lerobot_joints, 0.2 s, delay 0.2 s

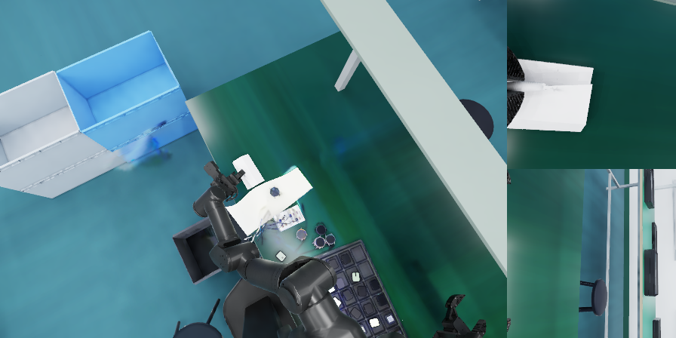R joints 0 -9 3 -90 -9 11 5, 585 -232 186, 95 13 -28, 13 -99 -2, 105. L joints 23 21 80 -59 71 61 4, 39 703 36, 50 28 -82, 83 12 55, 9. Camera -68 382 1473, 11 21 -97, 88 -47 0
{"right_j1.pos": -0.4, "right_j2.pos": -8.9, "right_j3.pos": 2.7, "right_j4.pos": -90.0, "right_j5.pos": -9.2, "right_j6.pos": 11.4, "right_j7.pos": 4.8, "right_grip.pos": 100, "left_j1.pos": 23.0, "left_j2.pos": 20.7, "left_j3.pos": 79.6, "left_j4.pos": -59.2, "left_j5.pos": 70.6, "left_j6.pos": 60.5, "left_j7.pos": 3.7, "left_grip.pos": 8}

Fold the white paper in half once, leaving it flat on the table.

{"right_j1.pos": -0.4, "right_j2.pos": -8.9, "right_j3.pos": 2.7, "right_j4.pos": -90.0, "right_j5.pos": -9.2, "right_j6.pos": 11.4, "right_j7.pos": 4.8, "right_grip.pos": 100, "left_j1.pos": 23.1, "left_j2.pos": 21.4, "left_j3.pos": 78.6, "left_j4.pos": -57.2, "left_j5.pos": 69.6, "left_j6.pos": 59.2, "left_j7.pos": 1.2, "left_grip.pos": 0}
